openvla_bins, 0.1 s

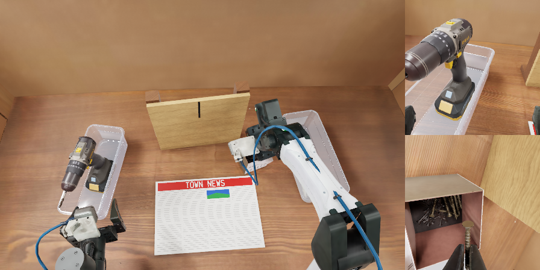R 164 25 867, -13 9 99, -33 -94 4, 5. L -282 193 721, -20 -72 66, 98 -20 7, 95. Camera 933, -1 -47 -88

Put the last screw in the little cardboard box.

128 135 140 120 129 127 0 128 128 128 128 128 128 255
